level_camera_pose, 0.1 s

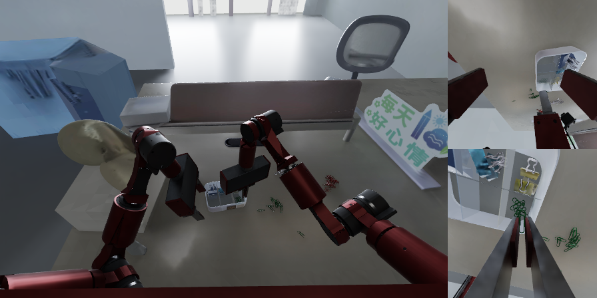R 62 653 428, -1 100 -1, 90 1 44, 7. L -80 590 355, 34 94 0, -1 0 100, 92. Base. Head 0 45. Camera 717, -1 71 71, 100 1 0
R516663357499600499590501544007 L480647339534594500499500600092 B500500500 E500500

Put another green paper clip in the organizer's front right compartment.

R513663358499600500590501544002 L480647339534594500498500600091 E500499
